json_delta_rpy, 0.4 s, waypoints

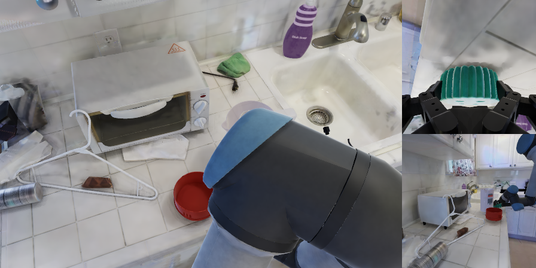R 456 -414 30, 38 -66 -65, 86 50 -1, 78. Camera 150 3 812, 54 -20 -81, -34 -94 0

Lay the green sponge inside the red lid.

{"arm": {"position": {"x": -42.2, "y": 126.7, "z": 77.5}, "rotation": {"roll": 0.1, "pitch": 0.1, "yaw": 2.3}, "grip": 0.45}}
